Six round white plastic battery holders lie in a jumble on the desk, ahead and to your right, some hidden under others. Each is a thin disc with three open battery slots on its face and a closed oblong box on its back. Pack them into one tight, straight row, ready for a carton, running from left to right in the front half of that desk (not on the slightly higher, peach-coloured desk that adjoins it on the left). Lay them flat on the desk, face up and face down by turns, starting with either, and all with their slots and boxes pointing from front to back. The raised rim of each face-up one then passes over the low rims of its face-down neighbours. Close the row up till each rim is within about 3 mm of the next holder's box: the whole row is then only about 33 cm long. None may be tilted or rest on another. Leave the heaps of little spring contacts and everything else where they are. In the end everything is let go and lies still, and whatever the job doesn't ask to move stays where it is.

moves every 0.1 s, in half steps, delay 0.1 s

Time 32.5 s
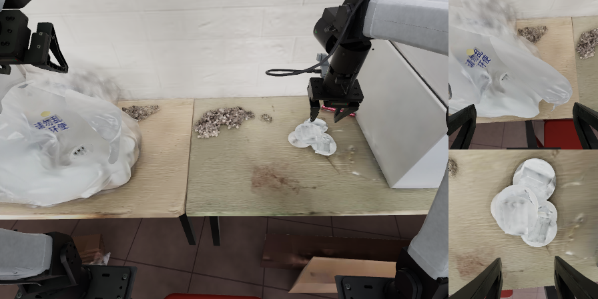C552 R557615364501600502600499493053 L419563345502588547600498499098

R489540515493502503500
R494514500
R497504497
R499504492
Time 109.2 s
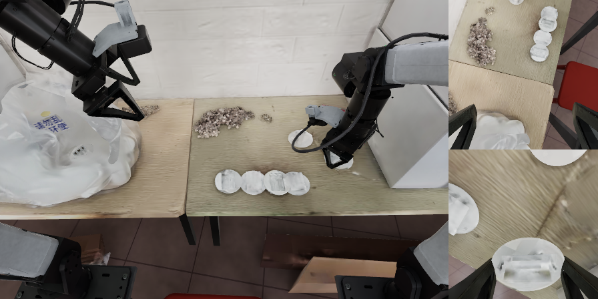C552 R565625341500600499564501577066 L462574339553584514528498404097

R463490463500412500490
R463494463500412500490
R465496469501416502490
R466500475503418503490
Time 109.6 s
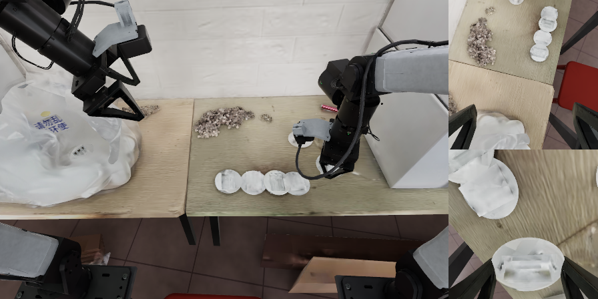C552 R560626335501600496527503596066 L462574339553584514528498404097

R474518485505438502490
R482536493505458502490
R490538502506476504490
R493538509506486504490
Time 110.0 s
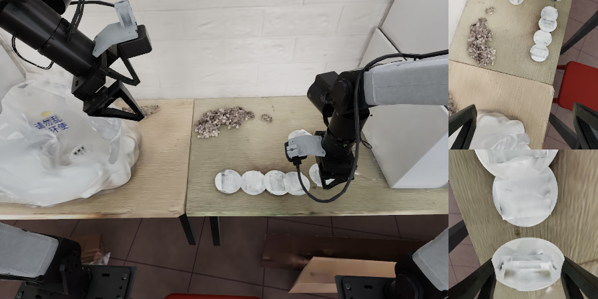C552 R557630332502600496504504600066 L462574339553584514528498404097

R493528509505492502490
R492518508505496502490
R494506507
R495502504
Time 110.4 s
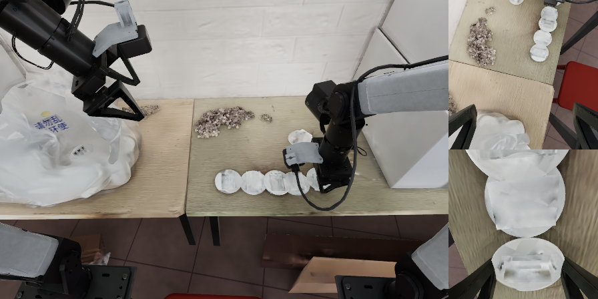C552 R557635333501600498500502600066 L462574339553584514528498404097

R496500500
R497500497
R497498497
R497498497
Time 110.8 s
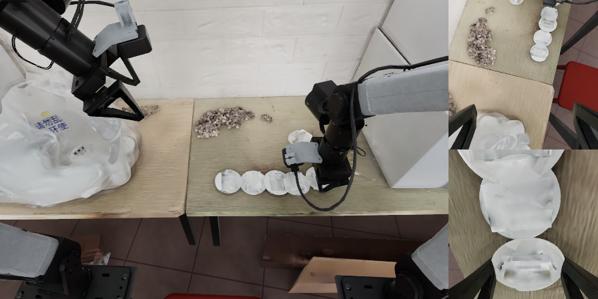C552 R557635334500600499500501600066 L462574339553584514528498404097

R497498497
R497498497
R497498497
R497498497
R497498497
R497498497
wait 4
R504500498
R507500497499498498490
R511500495
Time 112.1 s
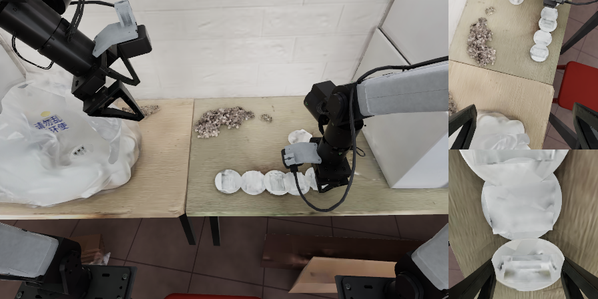C552 R556635334500600499499501600066 L462574339553584514528498404097

R514502496
R514502496
R511500495
R510500498500502500516
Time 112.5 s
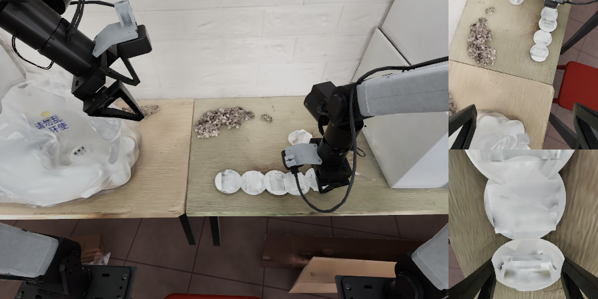C552 R557636333501600499497501600066 L462574339553584514528498404097

R510500498500502500516
R510498498500502500512
R508498499
R508498499
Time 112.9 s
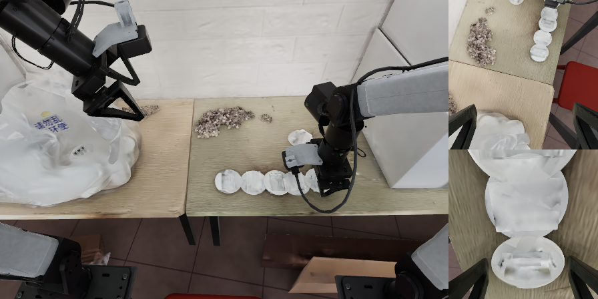C552 R557636333501600499497501600080 L462574339553584514528498404097

R508498499
R508482499
R508466499
R504444509502510499500
R499424524504518500500
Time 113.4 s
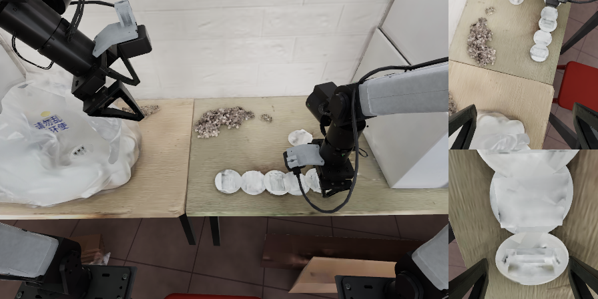C552 R558634332501600497497503600080 L462574339553584514528498404097

R494428559504542500485
R493444577504564500485
R491470593500580500491
R491492597496590500500
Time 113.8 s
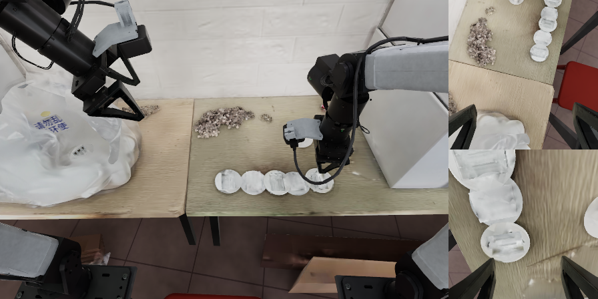C552 R556624342500600502514498599066 L462574339553584514528498404097

R489498604495594498500
R487496609497596499500
R489500602499590498500
R493506587497582499500
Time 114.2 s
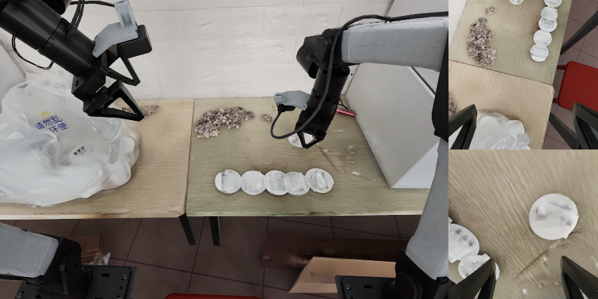C552 R552624362500600501557499582066 L462574339553584514528498404097

R499516550497560499500
R506520524497540499500
R507514506497522499500
R507510506499514498500
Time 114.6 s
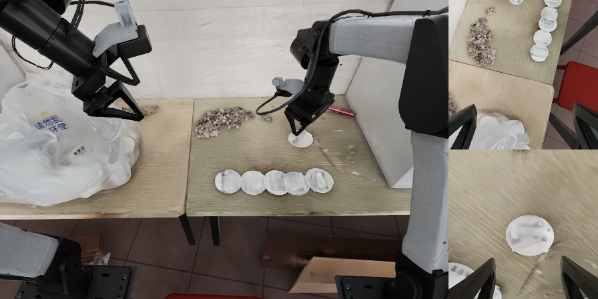C552 R551626368500600500573500568066 L462574339553584514528498404097

R507510506499510498500
R507510506499508498500
R507510506499506498500
R507510506499506498500
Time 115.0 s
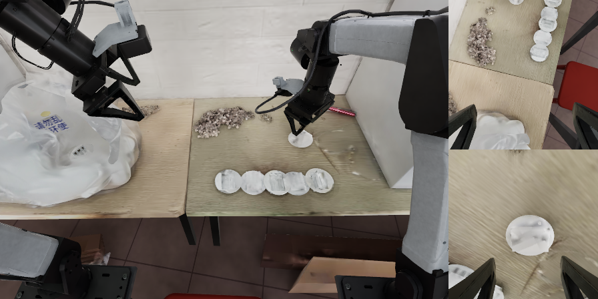C552 R551626368501600500575500566066 L462574339553584514528498404097

R504508505
R505504507
R505504507
R504504505
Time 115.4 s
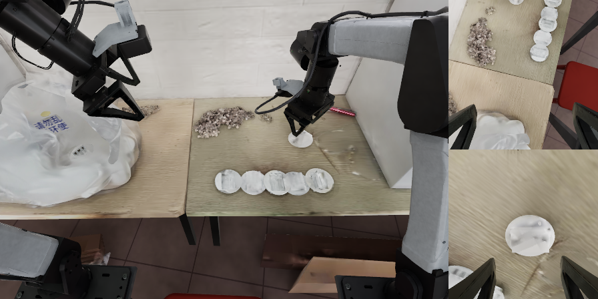C552 R551626368501600499575500566066 L462574339553584514528498404097

R504504505
R504504505
R504504505
R504504505
R504504505
R502504506
R500502504
R500500504
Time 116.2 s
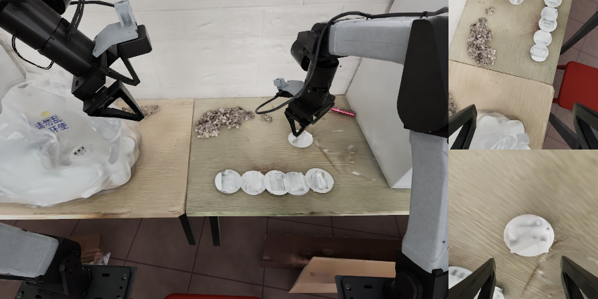C552 R552627368501600499576500565066 L462574339553584514528498404097

R498498505
R498498505
R498498505
R498498505
R498498505
R498498505
R498498505
R500506504
R500516506501502502500
R502528504
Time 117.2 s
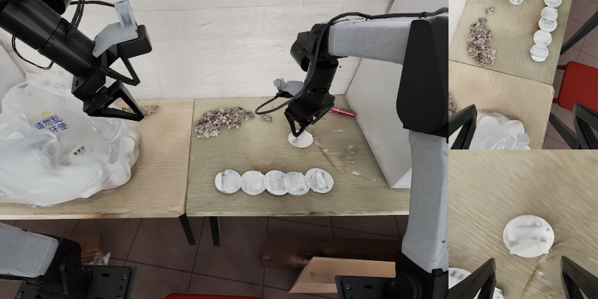C552 R551627368501600499576500565066 L462574339553584514528498404097

R503534501
R505534496499502498500
R504530494
R502526495
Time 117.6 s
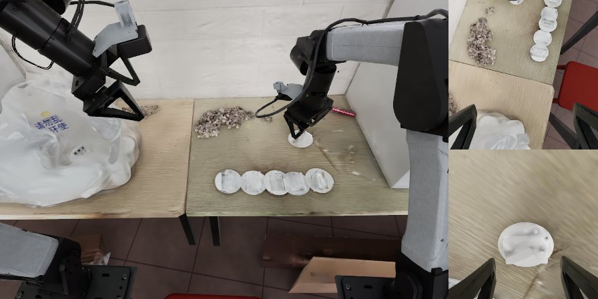C552 R552631369501600500577500564066 L462574339553584514528498404097

R500526496
R502526495
R501522493
R501520493
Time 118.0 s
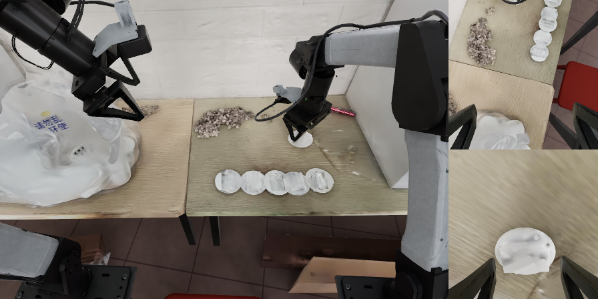C552 R552634370501600500577499564066 L462574339553584514528498404097

R501516493
R502514490
R502512488
R502512488
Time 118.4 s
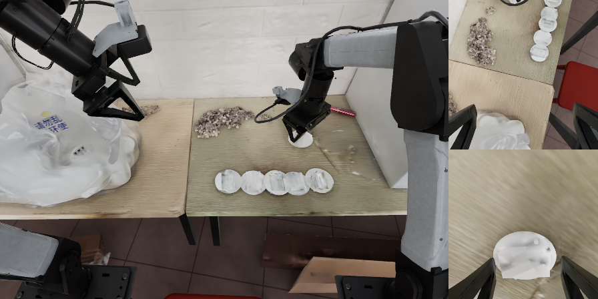C552 R552635370501600501577499564066 L462574339553584514528498404097

R502510490
R502510490
R502510488
R502508488
R502508488
R502508488
R502508488
R502510488
R502508490
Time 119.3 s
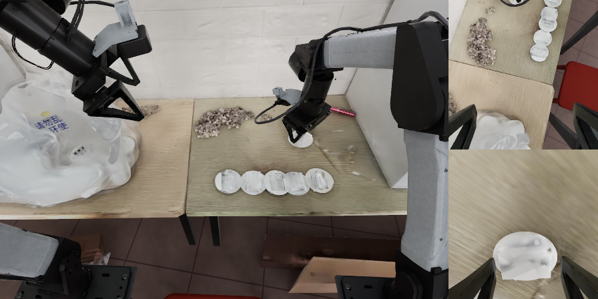C552 R552636369501600500577499563066 L462574339553584514528498404097

R500504496
hold
hold
R499502498498500501474
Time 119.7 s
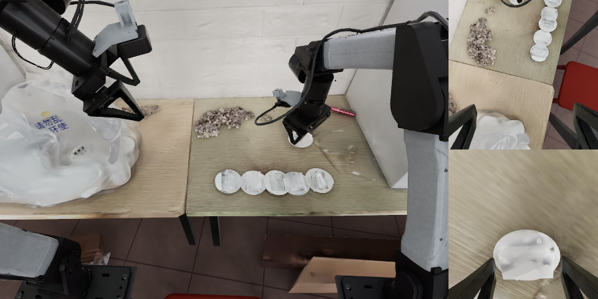C552 R552636369501600499577499563066 L462574339553584514528498404097

R499502498498500501474
R499502498500500500486
R501500497500500500492
R501500497500500500492
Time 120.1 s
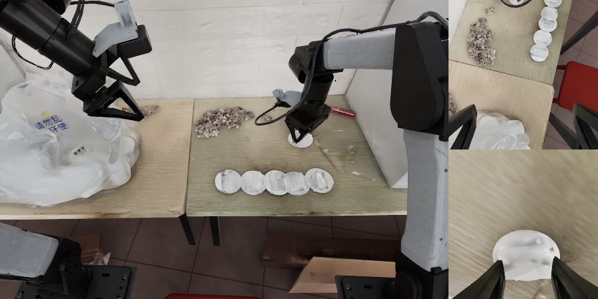C552 R552636369501600499577499563048 L462574339553584514528498404097

R499500498500500500492
R499488498
R499474498
R501448497
R502422495
R517414473503480501490
R535416444503460503490
R555428410505438502490
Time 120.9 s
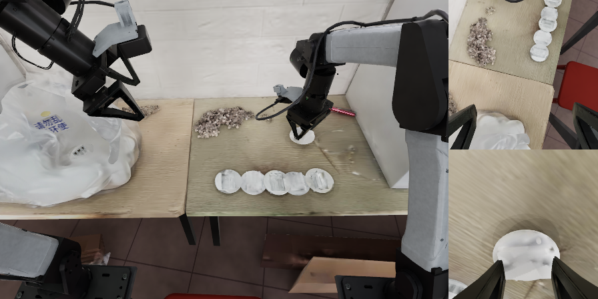C552 R553631367502600498575500566048 L462574339553584514528498404097

R568442393504422500490
R570466393505412502490
R567480400510404502490
R565494406510404504490
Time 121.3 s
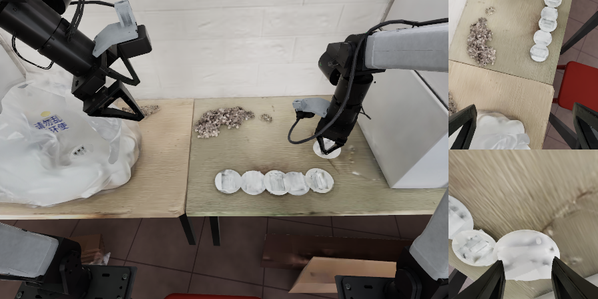C552 R565625349502600497551502586048 L462574339553584514528498404097

R561500412510402504490
R541520444513422505490
R522538469512440504490
R505544496510460504490
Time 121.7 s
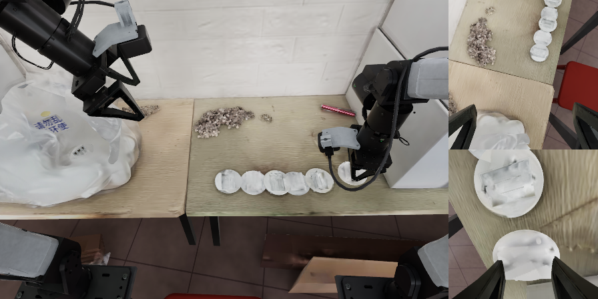C552 R576629332501600498512502599048 L462574339553584514528498404097

R498540510510476504490
R497524519510486504490
R495518513508492503490
R495508509506494504490
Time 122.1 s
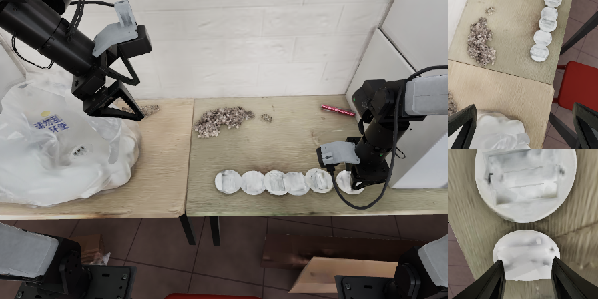C552 R576634333501600500504499600048 L462574339553584514528498404097

R495502504503494503490
R496500500502494504490
R497500497
R496500495
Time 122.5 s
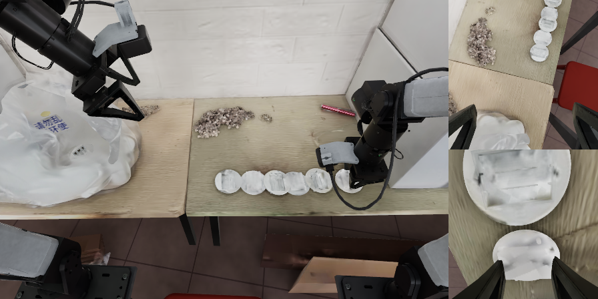C552 R576635334501600503503497600048 L462574339553584514528498404097

R496500495
R496500495
R496500495
R496500495
R496498495
R495498493
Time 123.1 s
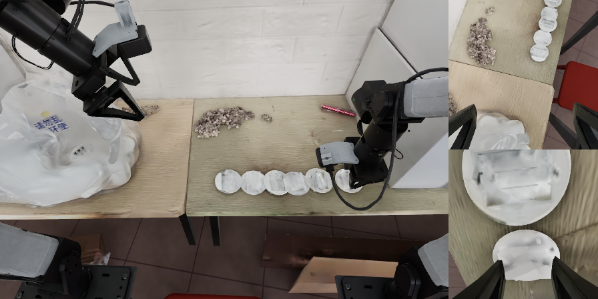C552 R576635334501600503502497600048 L462574339553584514528498404097

R496498495
R496498495
R496498495
R496498495
R498498496
R497498497
R497498497
R497498497
R497498497
R497498497
R497498497
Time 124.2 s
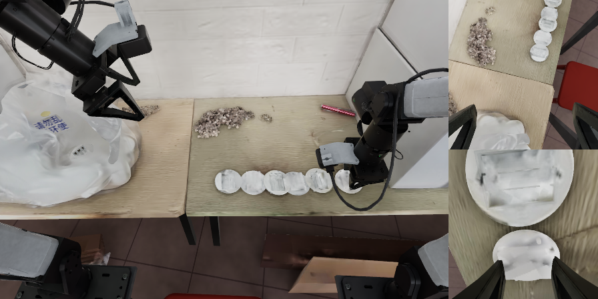C552 R576635334500600503501497600048 L462574339553584514528498404097

R498498496
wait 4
R496496500
R489498500
R478498500498498501490
R471498499498496501490
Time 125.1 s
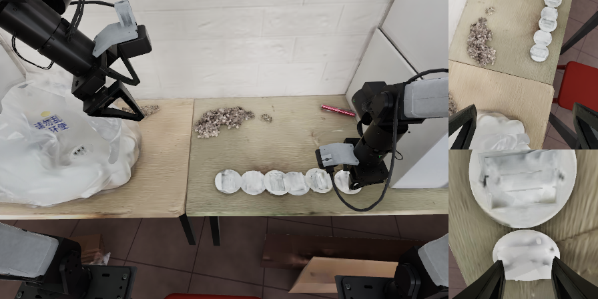C552 R575636333499600502501498600048 L462574339553584514528498404097

R465498499
R463498500
R466498501
R468498502
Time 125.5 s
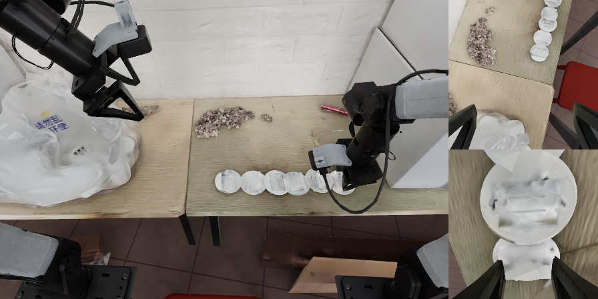C552 R570636333499600502497498600048 L462574339553584514528498404097

R477498503
R478498505
R479498507
R474498506
